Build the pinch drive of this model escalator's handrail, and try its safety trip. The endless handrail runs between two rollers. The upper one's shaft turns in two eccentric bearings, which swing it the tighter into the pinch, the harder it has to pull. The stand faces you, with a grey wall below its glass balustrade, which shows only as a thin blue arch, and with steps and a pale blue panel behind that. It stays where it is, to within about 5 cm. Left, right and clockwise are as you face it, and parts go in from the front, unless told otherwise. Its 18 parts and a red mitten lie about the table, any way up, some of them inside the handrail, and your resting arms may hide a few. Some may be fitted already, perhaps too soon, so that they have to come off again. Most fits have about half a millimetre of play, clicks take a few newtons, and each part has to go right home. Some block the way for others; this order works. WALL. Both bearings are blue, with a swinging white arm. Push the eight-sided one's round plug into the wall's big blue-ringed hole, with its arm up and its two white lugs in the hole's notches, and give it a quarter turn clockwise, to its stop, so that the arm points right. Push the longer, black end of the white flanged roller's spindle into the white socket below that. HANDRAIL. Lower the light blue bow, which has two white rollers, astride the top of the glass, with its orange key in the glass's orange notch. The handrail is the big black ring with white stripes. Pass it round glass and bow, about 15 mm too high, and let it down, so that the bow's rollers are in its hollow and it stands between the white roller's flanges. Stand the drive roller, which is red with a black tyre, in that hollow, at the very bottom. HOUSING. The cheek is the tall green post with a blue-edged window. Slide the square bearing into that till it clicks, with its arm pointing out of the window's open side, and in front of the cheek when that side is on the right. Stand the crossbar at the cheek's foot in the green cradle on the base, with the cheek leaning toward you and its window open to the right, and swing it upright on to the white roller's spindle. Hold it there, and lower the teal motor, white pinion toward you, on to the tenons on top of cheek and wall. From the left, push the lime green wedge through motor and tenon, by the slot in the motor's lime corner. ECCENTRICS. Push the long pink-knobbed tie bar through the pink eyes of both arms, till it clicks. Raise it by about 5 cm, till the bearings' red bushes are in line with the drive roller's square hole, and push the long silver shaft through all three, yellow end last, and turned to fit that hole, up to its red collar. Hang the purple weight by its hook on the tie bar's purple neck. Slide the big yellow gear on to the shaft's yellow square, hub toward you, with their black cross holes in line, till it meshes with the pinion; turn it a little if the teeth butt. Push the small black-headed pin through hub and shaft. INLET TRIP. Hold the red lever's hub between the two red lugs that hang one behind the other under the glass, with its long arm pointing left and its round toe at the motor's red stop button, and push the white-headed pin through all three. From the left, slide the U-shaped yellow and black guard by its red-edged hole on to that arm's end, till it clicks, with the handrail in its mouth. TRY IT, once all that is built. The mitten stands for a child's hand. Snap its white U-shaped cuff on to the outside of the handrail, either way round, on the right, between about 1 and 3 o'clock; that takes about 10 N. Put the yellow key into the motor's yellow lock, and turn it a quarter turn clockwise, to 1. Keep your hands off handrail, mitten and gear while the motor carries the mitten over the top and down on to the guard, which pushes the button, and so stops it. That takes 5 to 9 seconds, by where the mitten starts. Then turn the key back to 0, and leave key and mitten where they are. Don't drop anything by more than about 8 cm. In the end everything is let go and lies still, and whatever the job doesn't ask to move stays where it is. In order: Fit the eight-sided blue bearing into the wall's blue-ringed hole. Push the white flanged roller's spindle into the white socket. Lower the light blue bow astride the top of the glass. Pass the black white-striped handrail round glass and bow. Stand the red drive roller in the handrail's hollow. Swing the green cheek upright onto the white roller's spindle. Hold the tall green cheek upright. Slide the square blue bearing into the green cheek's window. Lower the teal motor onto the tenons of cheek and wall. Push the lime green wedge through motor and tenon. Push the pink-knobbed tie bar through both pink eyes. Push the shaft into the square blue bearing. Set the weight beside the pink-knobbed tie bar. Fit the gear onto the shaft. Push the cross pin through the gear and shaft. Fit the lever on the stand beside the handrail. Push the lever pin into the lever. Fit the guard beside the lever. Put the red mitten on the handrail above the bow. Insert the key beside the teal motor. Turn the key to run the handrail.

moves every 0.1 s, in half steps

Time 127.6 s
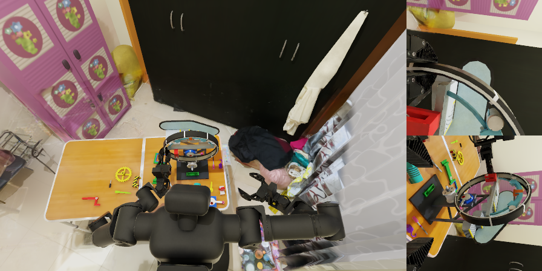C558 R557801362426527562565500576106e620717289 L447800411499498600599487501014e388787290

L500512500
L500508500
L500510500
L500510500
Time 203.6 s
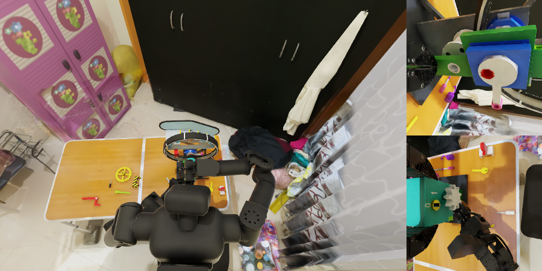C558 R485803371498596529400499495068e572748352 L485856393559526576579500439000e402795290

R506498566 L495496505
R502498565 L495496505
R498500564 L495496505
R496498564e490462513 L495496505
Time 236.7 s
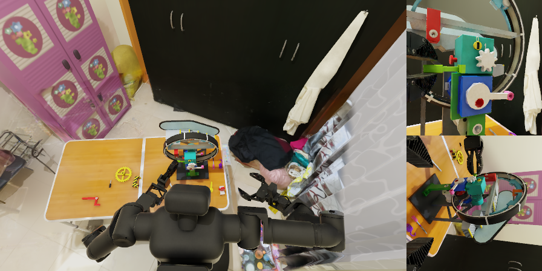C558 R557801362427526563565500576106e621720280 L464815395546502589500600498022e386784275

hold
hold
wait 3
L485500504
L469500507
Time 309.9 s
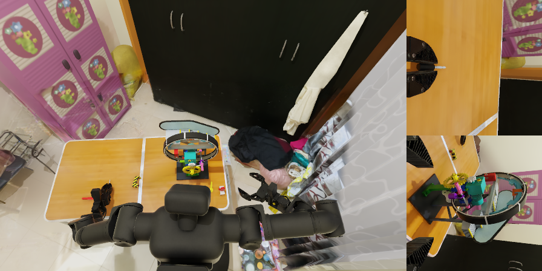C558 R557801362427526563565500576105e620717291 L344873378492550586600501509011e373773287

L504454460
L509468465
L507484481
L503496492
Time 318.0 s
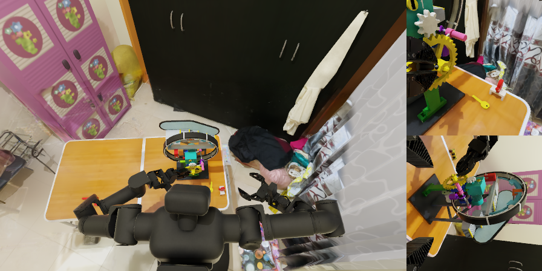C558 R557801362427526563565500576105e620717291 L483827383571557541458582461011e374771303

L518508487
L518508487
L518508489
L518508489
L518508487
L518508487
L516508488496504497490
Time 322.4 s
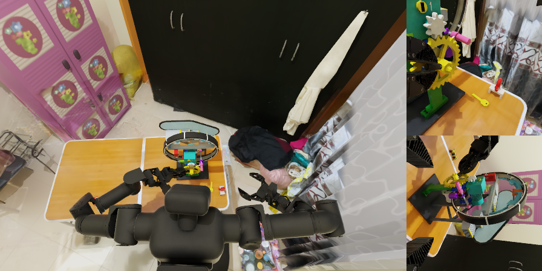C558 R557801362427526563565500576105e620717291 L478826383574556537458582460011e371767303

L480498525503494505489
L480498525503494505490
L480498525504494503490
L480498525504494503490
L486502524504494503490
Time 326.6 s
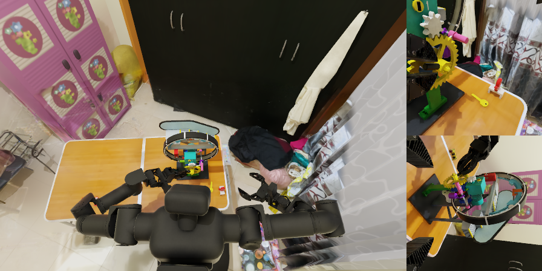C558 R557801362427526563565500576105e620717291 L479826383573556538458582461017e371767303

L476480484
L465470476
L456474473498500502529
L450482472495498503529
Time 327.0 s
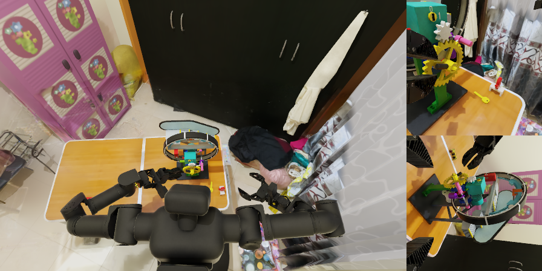C558 R557801362427526563565500576105e620717291 L471821379572557539458581460032e365758300

L431504475491490507521
L414522479488486512507
L396534476485482516500
L386536476483480518500
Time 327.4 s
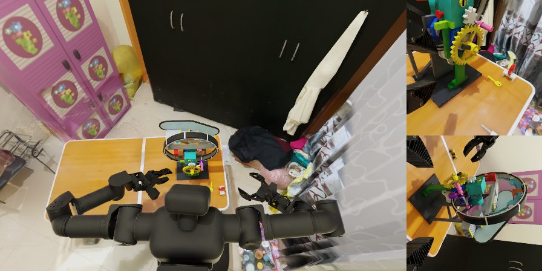C558 R557801362427526563565500576105e620717291 L451825376562567542456573448045e359741297

L377542473481478521500
L370542474481476521500
L369546472479476521500
L365546473479476521500
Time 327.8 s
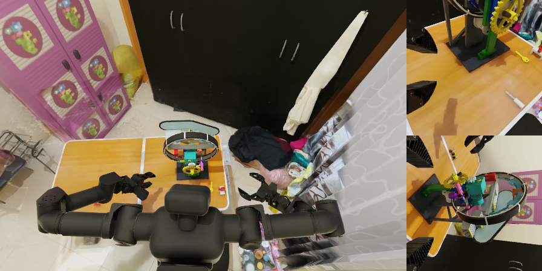C558 R557801362427526563565500576105e620717291 L424833372543580541457558431045e357724297

L364544475481476519500
L362544475481474521500
L362544475479474521500e504470513
L364544475479474521500e504480513
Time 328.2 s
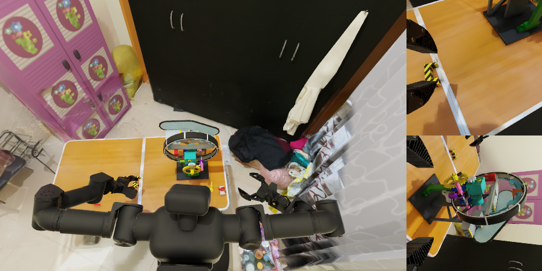C558 R557801362427526563565500576105e620717291 L395842368522591536464542416045e358716298

L364544475481476521500
L366542475481476519500
L364542475481474519500
L368542478481474519500
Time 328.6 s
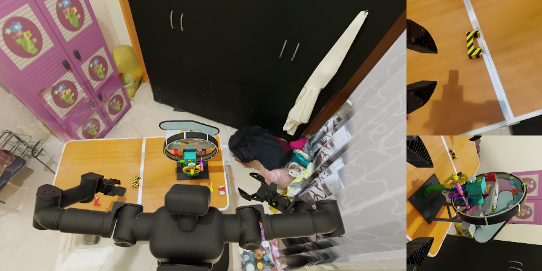C558 R557801362427526563565500576105e620717291 L366850364502597524475524406045e358719298

L368542478481474519500
L368542480483474520500
L372540480483474520500
L377538481485476518500
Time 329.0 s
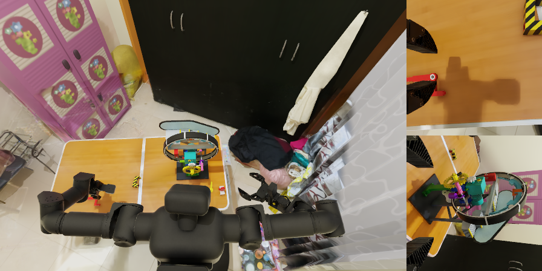C558 R557801362427526563565500576105e620717291 L338858359484598510490508401045e357731296

L395534486488478514500
L408528490490480513500
L441518499495486507500
L469510501497492504500
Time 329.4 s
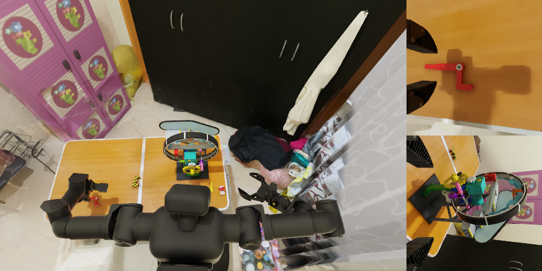C558 R557801362427526563565500576105e620717291 L321863357474597500501501400045e359744295

L491504503
L502504500
L504504499
L506504499
L506504501
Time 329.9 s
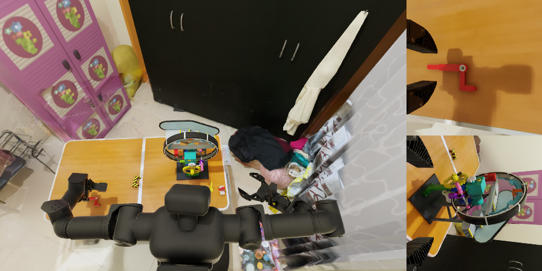C558 R557801362427526563565500576105e620717291 L320863357474597500502501400045e360746295

L506504501
L504502499
hold
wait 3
L496516499
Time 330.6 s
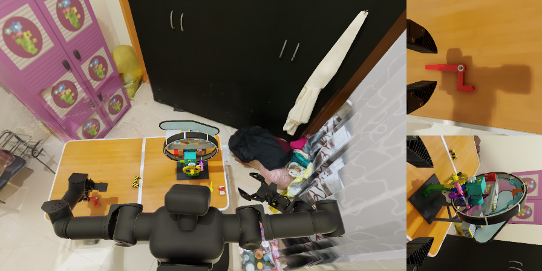C558 R557801362427526563565500576105e620717291 L320864357474597500502501400045e360747296

L492532499
L490554498
L484564502500500500500
L491542503
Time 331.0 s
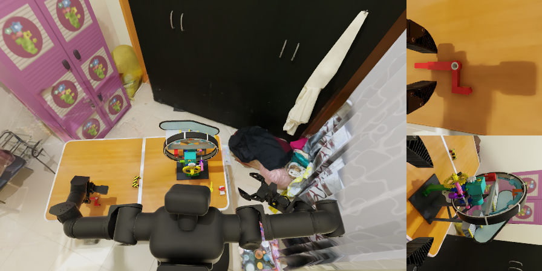C558 R557801362427526563565500576105e620717291 L318874356474597499501500400045e364757298

L491526505
L487530506
L495530503
L495518503
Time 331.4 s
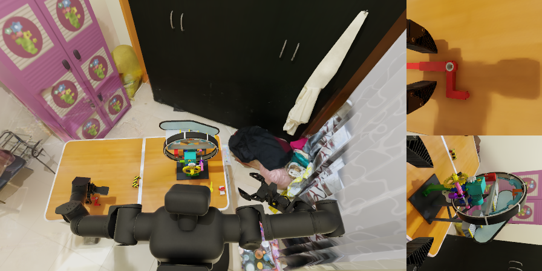C558 R557801362427526563565500576105e620717291 L317880356474597500501500400045e368763302

L495506503
hold
L500500502500502500460
L500500502500502500460
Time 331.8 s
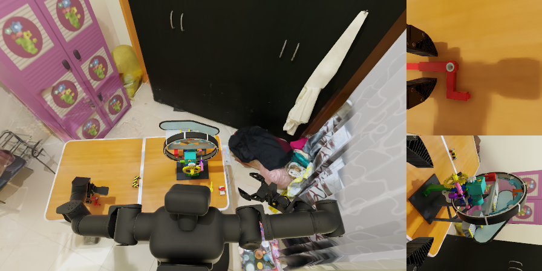C558 R557801362427526563565500576105e620717291 L316880357474597500501500400025e368764303

L500500502502500500466
L502502502502500500485
L502502500500500500485
L502502500500500500485
L502490500
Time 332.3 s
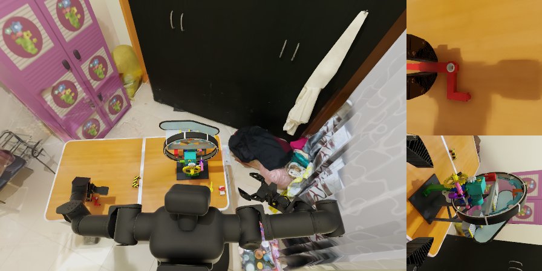C558 R557801362427526563565500576105e620717291 L317880357474597500501501400016e368762302

L502480500
L502450498
L507426497
L509430497
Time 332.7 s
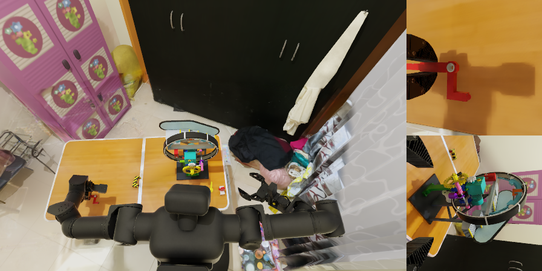C558 R557801362427526563565500576105e620717291 L318869357474597501502501400016e363754297

L509448495
L507474495
L498490498
hold
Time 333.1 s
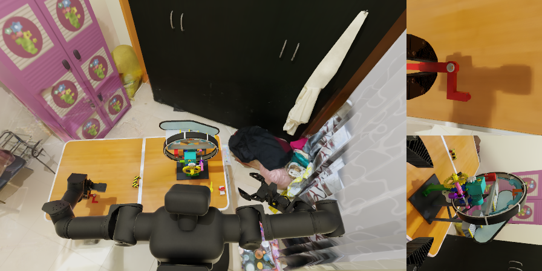C558 R557801362427526563565500576105e620717291 L319864357474597500501501400016e360748296

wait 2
L508500501
L517500505500502500490
L550500514500508500490
L576498520500512500490
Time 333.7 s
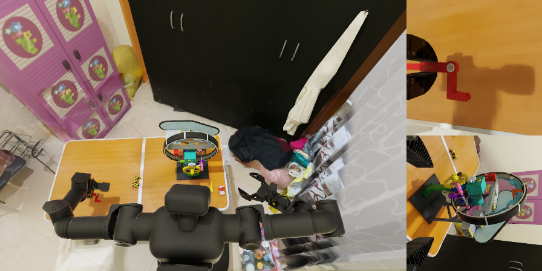C558 R557801362427526563565500576105e620717291 L323864359474596501500501400016e360747296

L606502524498518498490
L615502526498518500490
L631502532500518498490
L640502538502520498490
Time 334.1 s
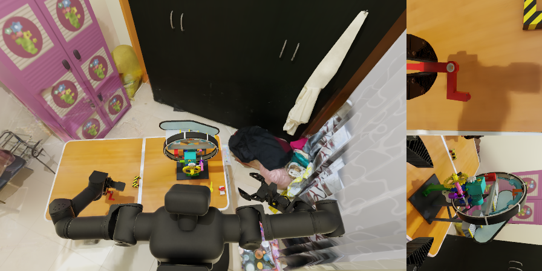C558 R557801362427526563565500576105e620717291 L349864364474596504486500401016e361750295

L640500538502522498490
L642502538501520496490
L640500540500520498490e533570509
L641498542502520498490e540572514
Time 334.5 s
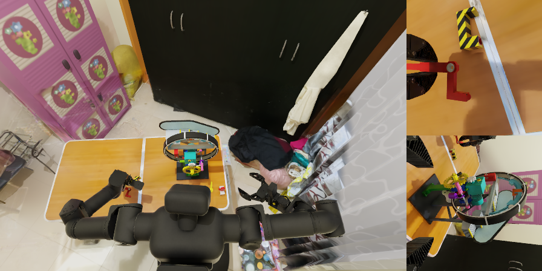C558 R557801362427526563565500576105e620717291 L373865370474596506472499404016e365760297

L642500540503518496490
L640498540502520498490
L636498539502520498490
L634498539500520498490
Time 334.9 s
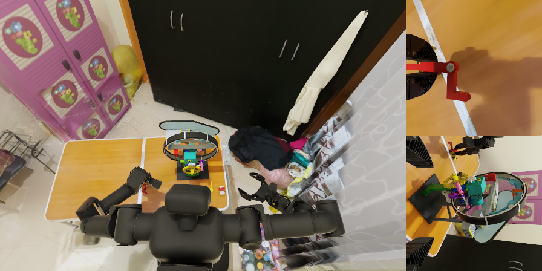C558 R557801362427526563565500576105e620717291 L402865378476596510459500409016e375773303

L618498534500518498490
L606498533502516498490
L577508524502510500490
L558518517500508500490
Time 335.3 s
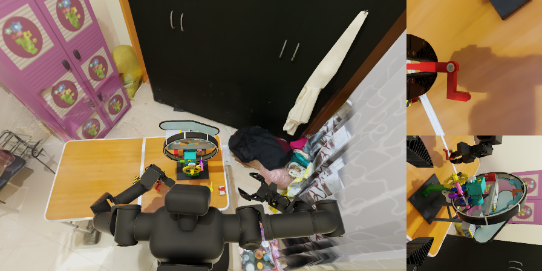C558 R557801362427526563565500576105e620717291 L425866384478597514449501414016e387782310

L525530508
L507538505
L498544502
L500544500
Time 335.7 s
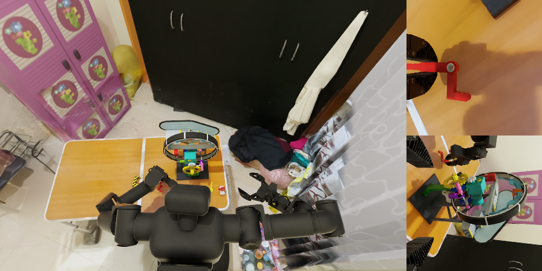C558 R557801362427526563565500576105e620717291 L427874385478597514448500415016e391784312

L498538500
L498530500
L498518500
L500510500
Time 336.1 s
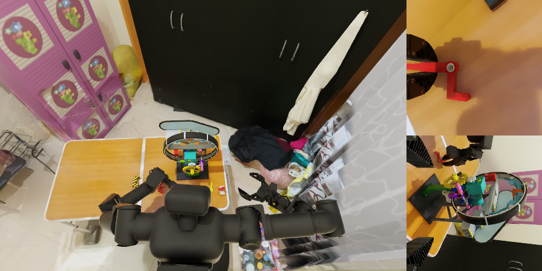C558 R557801362427526563565500576105e620717291 L426880384478597513448500414016e393786312

hold
hold
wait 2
L502500500500500500524
L502500500500500500524
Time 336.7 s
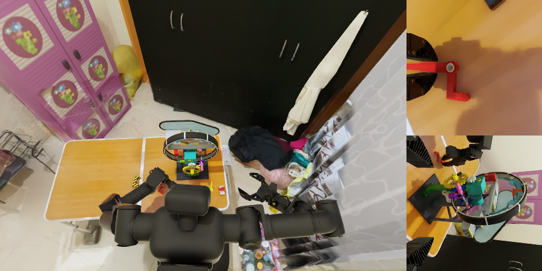C558 R557801362427526563565500576105e620717291 L427880384478597513448500415024e394786312

L500500500500500500520
L498500502500500500508
hold
hold
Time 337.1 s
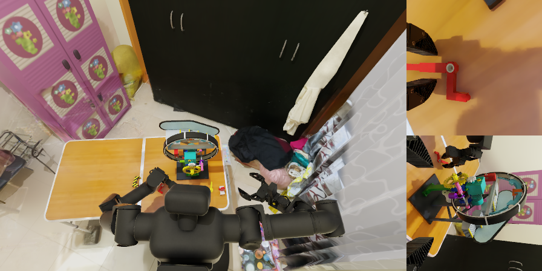C558 R557801362427526563565500576105e620717291 L427880384478597513448500415038e394786312

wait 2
L502492498
L502486498
L509466497
L511450494
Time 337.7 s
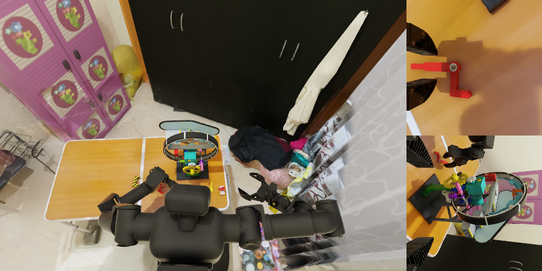C558 R557801362427526563565500576105e620717291 L427875384478597513448500415038e392785312

L515444494
L513446492500500498500
L505462497492500485508
L496478501486500474508
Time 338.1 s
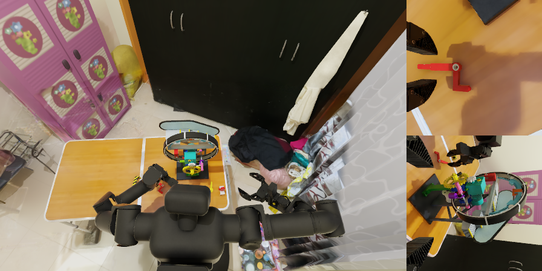C558 R557801362427526563565500576105e620717291 L430867382486599508448500415042e388782312

L479484515483498467506
L477488519478498460500
L468488521477498464500
L468490521479498466500
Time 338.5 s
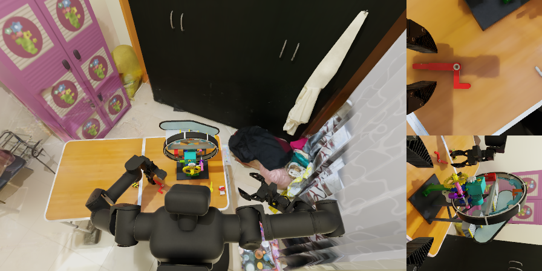C558 R557801362427526563565500576105e620717291 L427864384514599491447500415046e383776315

L479494515487498478500
L486496512494496489500
L501500504497500493500
hold
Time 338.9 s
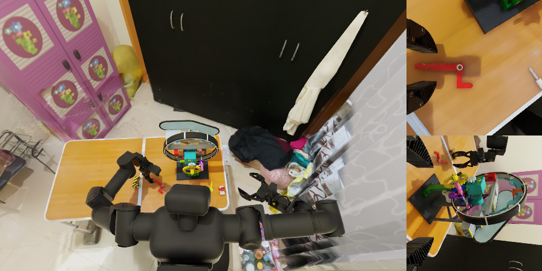C558 R557801362427526563565500576105e620717291 L424864386522597487448500414046e384775318

hold
hold
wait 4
L503516496
L507532495
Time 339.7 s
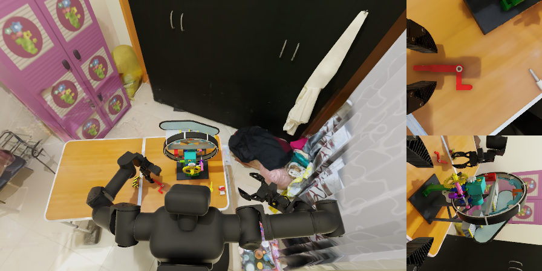C558 R557801362427526563565500576105e620717291 L425866386523597487448501414046e385776318

L512554490
L514566488
L510542489
L505530493
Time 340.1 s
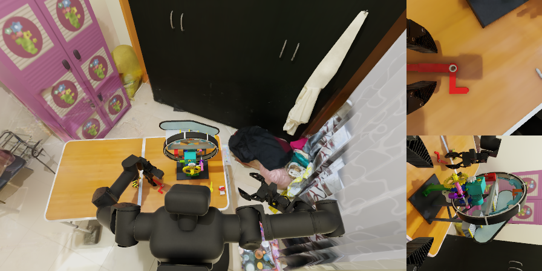C558 R557801362427526563565500576105e620717291 L428876384523597487448501415046e389779320

L505534495
L505530493
L503518494
L500508500
